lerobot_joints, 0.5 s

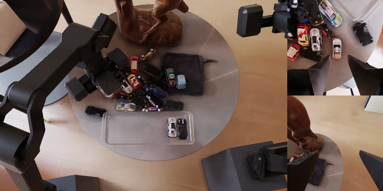R joints 0 69 73 -43 -1 0, 351 -305 283, 77 2 -63, 2 -100 -1, 86. L joints -30 114 90 -66 0 118, 323 120 69, 0 0 -100, -52 86 0, 38. Camera 15 40 748, 34 -6 -94, -17 -99 0
{"right_j1.pos": 0.2, "right_j2.pos": 69.4, "right_j3.pos": 73.4, "right_j4.pos": -43.5, "right_j5.pos": -1.4, "right_j6.pos": -0.3, "right_grip.pos": 100, "left_j1.pos": -30.3, "left_j2.pos": 113.9, "left_j3.pos": 90.0, "left_j4.pos": -66.3, "left_j5.pos": 0.1, "left_j6.pos": 118.2, "left_grip.pos": 44}

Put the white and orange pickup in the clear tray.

{"right_j1.pos": 0.2, "right_j2.pos": 69.4, "right_j3.pos": 73.4, "right_j4.pos": -43.5, "right_j5.pos": -1.4, "right_j6.pos": -0.3, "right_grip.pos": 100, "left_j1.pos": -30.6, "left_j2.pos": 116.9, "left_j3.pos": 82.5, "left_j4.pos": -55.7, "left_j5.pos": -0.3, "left_j6.pos": 117.8, "left_grip.pos": 45}
